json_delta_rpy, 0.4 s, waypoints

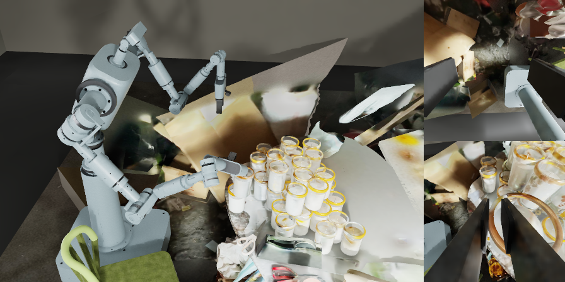R 583 -255 257, 33 72 -62, 92 -39 3, 14. L 457 401 161, 0 -3 -100, -2 -100 3, 88. Camera 615 -1624 1325, -8 82 -56, 100 10 0

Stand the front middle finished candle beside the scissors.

{"right": {"position": {"x": -3.8, "y": -44.9, "z": 15.4}, "rotation": {"roll": 0.4, "pitch": -0.4, "yaw": 0.4}, "grip": 0.00}, "left": {"position": {"x": 0.0, "y": 0.0, "z": -0.1}}}
